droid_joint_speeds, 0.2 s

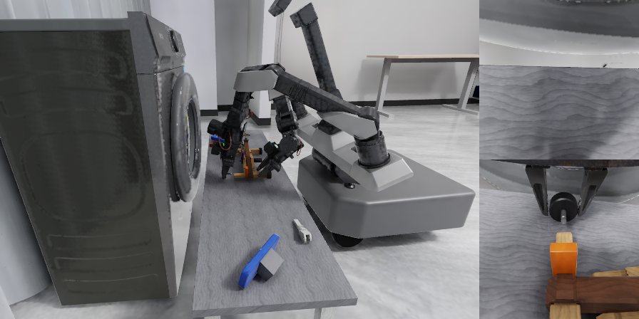R joints 69 160 -107 9 -66 54, 250 89 332, 70 -16 -69, -8 -99 15, 32. L joints -35 136 -85 3 14 -25, 391 76 326, 26 -10 -96, -6 -99 9, 33. Camera 451 1023 770, -12 -92 -37, -99 13 -1

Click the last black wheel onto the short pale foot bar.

[-0.06, 0.03, 0.02, -0.15, 0.03, -0.12, 0.64, 0.00, 0.00, 0.00, 0.00, 0.00, 0.00, 1.00]
